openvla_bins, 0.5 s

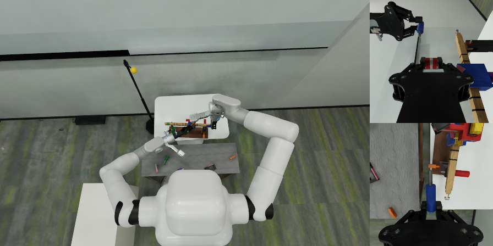R 170 15 1158, 1 36 93, -5 -93 36, 13. L 48 26 1194, 88 -45 17, 1 37 93, 21. Camera 1368, -2 -38 -93

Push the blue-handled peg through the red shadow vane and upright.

119 106 151 129 135 142 0 128 128 128 128 128 128 0
